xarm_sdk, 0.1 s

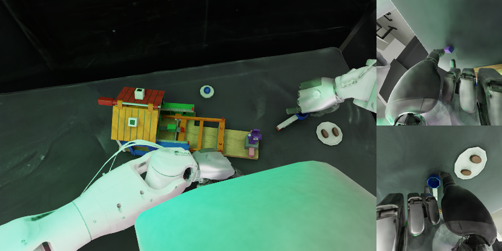R 494 -354 32, 26 -15 -95, -39 -92 4, 49, tips -52 -65 201, -49 -125 201, -25 -78 97, -5 -81 92, 14 -86 82. L 294 -76 39, -37 -32 -87, 66 -75 0, 30, tips -47 75 196, -46 113 196, -27 76 99, -5 78 94, 13 84 84. Camera 159 60 799, 41 -7 -91, -17 -98 0
right.set_servo_cartesian([494.5, -354.0, 32.1, 177.6, -17.6, -22.5])
right.set_gripper_position(443)
right.move_thumb(-51.9, -65.2, 200.6)
right.move_index(-49.1, -125.2, 201.1)
right.move_middle(-25.2, -78.0, 96.9)
right.move_ring(-4.7, -80.9, 91.5)
right.move_little(13.6, -86.3, 81.7)
left.set_servo_cartesian([294.4, -75.8, 39.4, -179.8, 29.5, 41.4])
left.set_gripper_position(272)
left.move_thumb(-47.3, 74.8, 195.8)
left.move_index(-46.2, 113.0, 195.8)
left.move_middle(-26.5, 76.1, 98.6)
left.move_ring(-5.5, 78.4, 94.0)
left.move_little(12.8, 84.2, 83.9)

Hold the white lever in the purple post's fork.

right.set_servo_cartesian([494.7, -354.8, 28.1, 177.6, -17.6, -22.5])
right.set_gripper_position(467)
right.move_thumb(-51.7, -65.9, 200.5)
right.move_index(-49.0, -125.1, 201.1)
right.move_middle(-25.2, -78.1, 96.8)
left.set_servo_cartesian([294.4, -75.8, 39.5, -179.7, 29.5, 41.4])
left.set_gripper_position(288)
left.move_thumb(-47.2, 75.0, 195.7)
left.move_index(-46.0, 112.6, 195.7)
left.move_little(12.8, 84.3, 83.8)
